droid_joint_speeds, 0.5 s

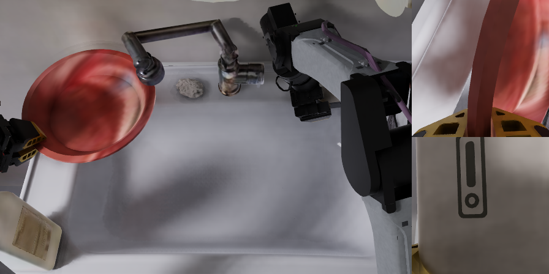R joints 17 135 105 -48 29 100, 493 -164 18, 30 -42 -85, -95 -13 -28, 88. L joints 42 117 77 -51 48 1, 350 381 56, 49 -56 -67, 44 -50 74, 13. Camera 5 2 705, 48 8 -88, 4 -100 -6

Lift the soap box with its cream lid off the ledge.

[0.00, -0.01, -0.02, 0.01, 0.00, 0.00, 0.50, 0.00, -0.01, 0.00, 0.00, 0.01, 0.01, 1.00]
